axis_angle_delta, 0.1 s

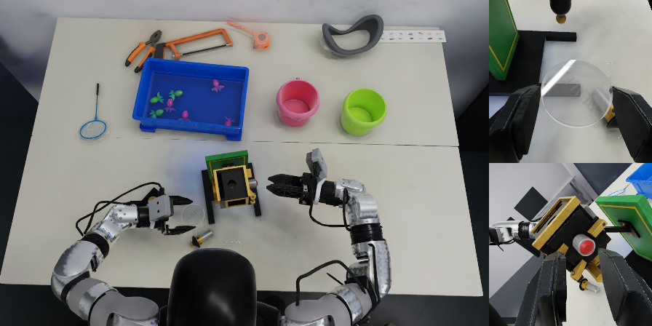R 298 -96 214, 15 99 -6, 74 -15 -66, 31. L 256 98 79, 15 -90 -41, -98 -18 2, 57. Camera 24 -32 1079, 35 0 -94, 2 -100 1

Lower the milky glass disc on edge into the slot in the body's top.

right position: -1.4 -0.6 -0.1; rotation: -0.39 -0.89 0.25 9.0; gripper: 3.2
left position: -0.1 -1.9 3.8; rotation: -0.95 -0.22 -0.23 8.5; gripper: 1.6
